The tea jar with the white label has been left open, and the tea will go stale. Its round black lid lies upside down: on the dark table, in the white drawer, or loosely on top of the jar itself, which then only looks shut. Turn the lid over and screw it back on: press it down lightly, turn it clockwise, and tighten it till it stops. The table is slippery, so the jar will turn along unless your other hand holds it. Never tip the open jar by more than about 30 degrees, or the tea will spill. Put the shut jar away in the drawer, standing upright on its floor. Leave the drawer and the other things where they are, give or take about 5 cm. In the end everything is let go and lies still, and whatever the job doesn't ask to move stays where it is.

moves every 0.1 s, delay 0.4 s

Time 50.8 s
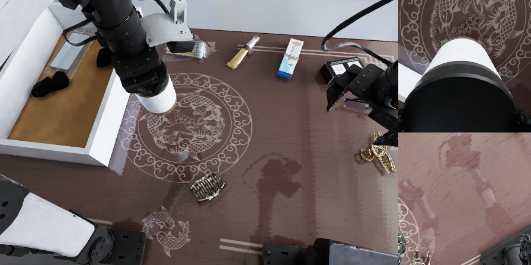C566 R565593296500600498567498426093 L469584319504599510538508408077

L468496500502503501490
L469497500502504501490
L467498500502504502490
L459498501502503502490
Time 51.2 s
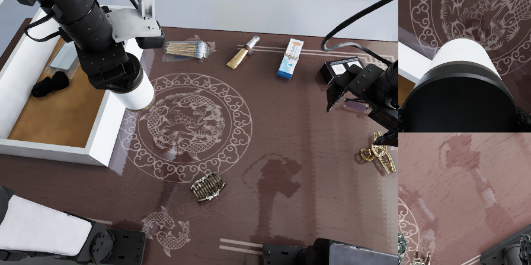C566 R565593296500600498567498426093 L456582320502599512539510408077

L470498501502503501490
L471499501502504502490
L469499502502504502490
L460499503502503502490
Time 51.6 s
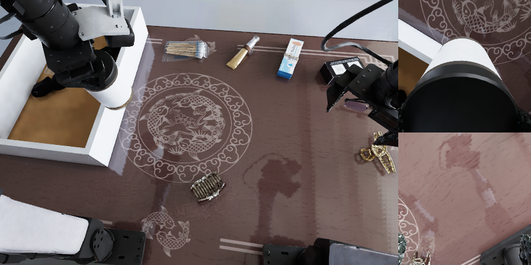C566 R565593296500600498567498426093 L444581321501599513539512409077

L469499504502502502490
L470500506502503502490
L468502509502504502490
L462503511502503502490
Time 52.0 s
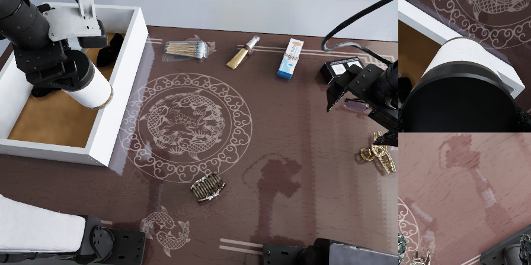C566 R565593296500600498567498426093 L433581321499599513538512408077

L462514516499502500490
L466524519496503499490
L477523519496504499490
L485529519496503498490
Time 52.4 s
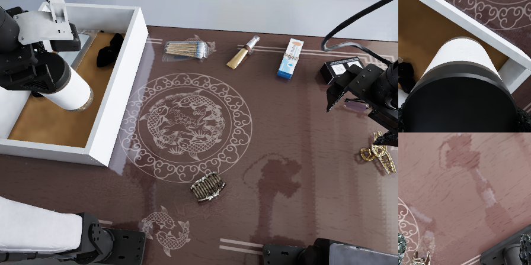C566 R565593296500600498567498426093 L422581320497599513538513409077

L492533518497503498490
L494531516497502498490
L496541513496501498490
L497544511497500498490
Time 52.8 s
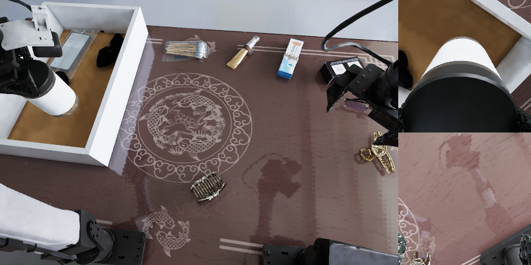C566 R565593296500600498567498426093 L412587322497600505538506408077

L498539510
L498535511499500499490
L497531512
L498528510
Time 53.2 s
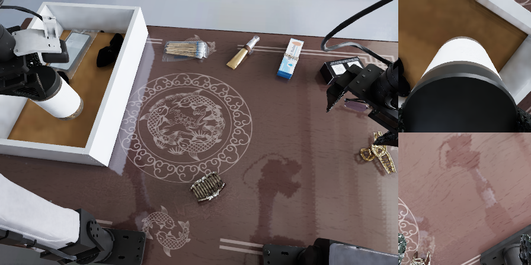C566 R565593296500600498567498426093 L411594324498600501536502407077

L498527508
L498525508
L499522507
L499521506
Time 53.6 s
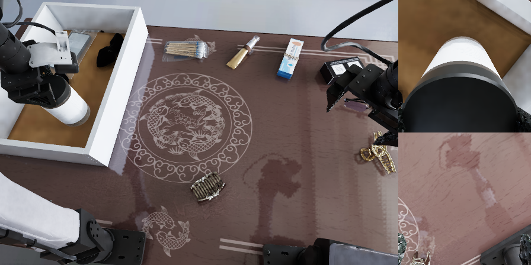C566 R565593296500600498567498426093 L410602324499600500536500407077

L499520505
L499520505
L499520504
L499520504
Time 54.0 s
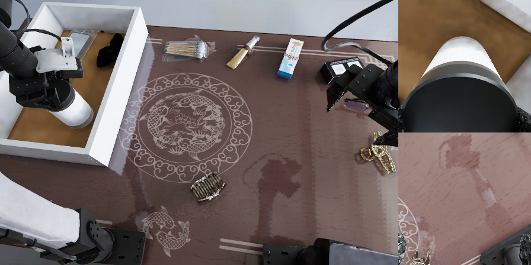C566 R565593296500600498567498426093 L410606325499600500536501407077

L499520504
L499518504
L499515504
L499514503
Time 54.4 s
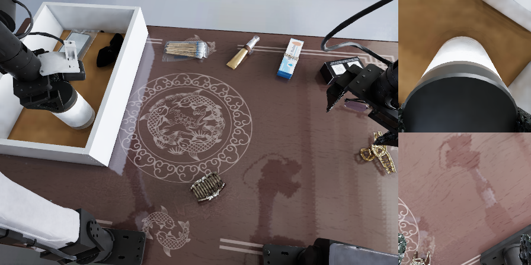C566 R565593296500600498567498426093 L410609325499600501536501407077

L500514502
L500514502
L500513502
L500511502
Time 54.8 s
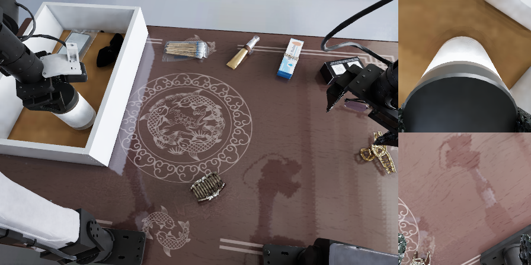C566 R565593296500600498567498426093 L410610326499600501536502407077

L500506502
L500502501
hold
hold
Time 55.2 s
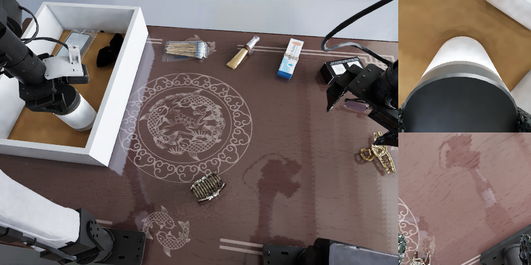C566 R565593296500600498567498426093 L410612326499600500536500407077

L500501501500500499519
L500501501500500499519
L500501501500500499515
hold
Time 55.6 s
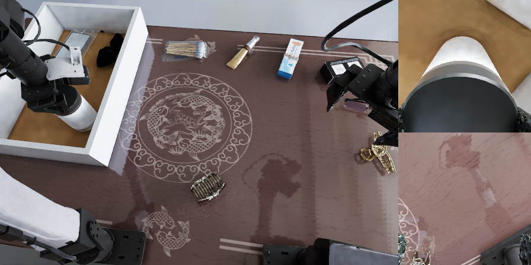C566 R565593296500600498567498426093 L410613326499600500536500407077

hold
hold
L501494499
L501489499
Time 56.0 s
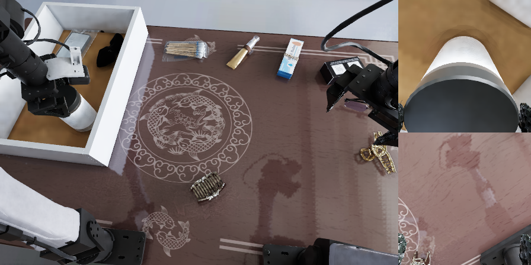C566 R565593296500600498567498426093 L410614326499600500536500407094

L502471499
L502454500501500500500
L502441498
L504439493500500499500
L507456488
L508474485496500498500
L508491485494500497500
L506495489495500498500
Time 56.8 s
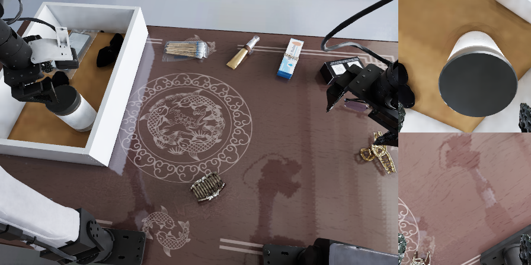C566 R565593296500600498567498426093 L408600330497600506536506407094

L505495494497500498500
L504494496
L504494496
L504494497
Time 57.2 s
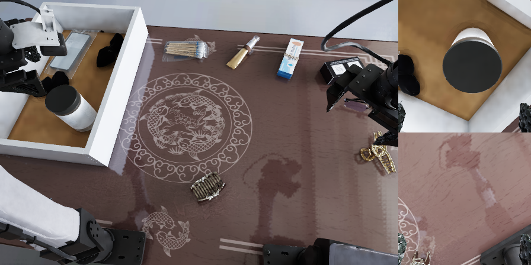C566 R565593296500600498567498426093 L409592328498600504536505407094

L503495497
L503497498
L502498499
hold
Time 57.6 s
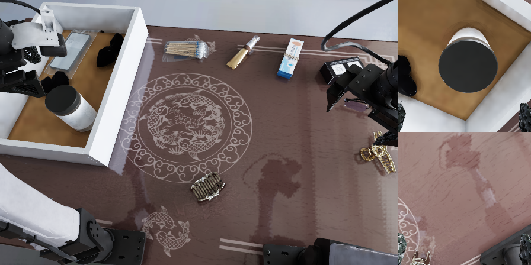C566 R565593296500600498567498426093 L409592327499600503536503407094

hold
hold
hold
hold
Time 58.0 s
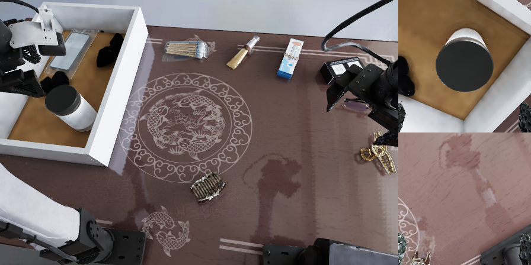C566 R565593296500600498567498426093 L410591326499600502536502407094

hold
hold
hold
hold
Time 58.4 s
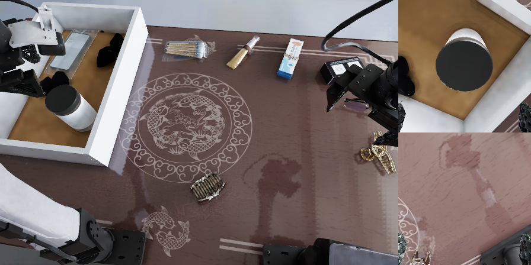C566 R565593296500600498567498426093 L410591326499600502536502407094

hold
hold
hold
hold
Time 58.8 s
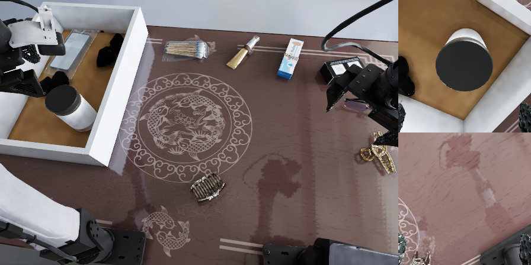C566 R565593296500600498567498426093 L410591326499600502536502407094

hold
hold
hold
hold
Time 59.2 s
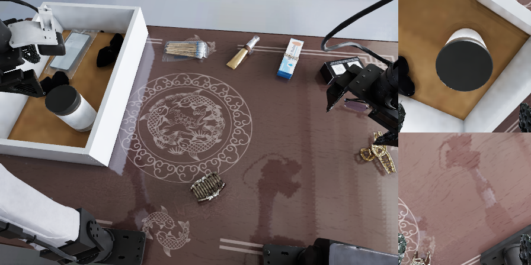C566 R565593296500600498567498426093 L410591326499600502536502407094

done
